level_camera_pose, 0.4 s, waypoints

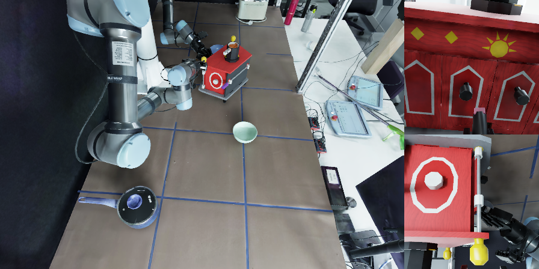R -5 730 982, 32 39 86, -94 0 35, 39. L 69 895 1200, 65 45 -61, -65 -11 -76, 21. Camera 1024, 1 82 57, 100 -1 0
R499682495532539586406500535039 L517724550565545439435489424021

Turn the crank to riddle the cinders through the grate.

L520726554562545436436481425021
